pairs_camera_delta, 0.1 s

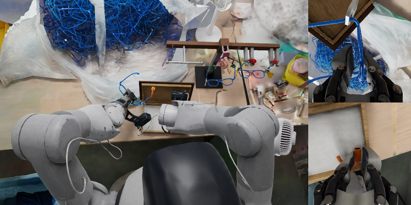R 123 80 1137, 21 12 97, 96 14 -23, 13. L -100 -30 1067, 23 -39 89, -70 57 43, 17. Camera 1144, 0 -34 -94

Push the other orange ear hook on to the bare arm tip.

R: position x=-3 y=-12 z=-34 rotation rx=+0.0 ry=-1.5 rz=+0.0 grip=-13 | L: position x=-3 y=+0 z=-2 rotation rx=+0.4 ry=+0.4 rz=+2.5 grip=-17
